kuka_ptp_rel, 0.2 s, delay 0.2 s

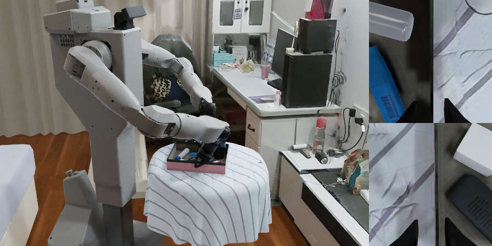R joints -65 -21 98 79 -5 41 91, 441 20 46, -53 -10 -84, -18 98 -1, 25. L joints 40 64 -73 -112 -29 -32 76, 384 253 46, -18 -3 -98, -17 99 0, 25. Camera 964 -1594 876, -32 88 -34, 94 34 0

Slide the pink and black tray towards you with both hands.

R: PTP_REL {A1 -1.95, A2 -0.97, A3 -0.46, A4 3.04, A5 -2.54, A6 -2.21, A7 1.76}
R: GRIP(29.8)
L: PTP_REL {A1 1.53, A2 1.29, A3 0.78, A4 -2.36, A5 3.44, A6 0.21, A7 2.38}
L: GRIP(29.7)
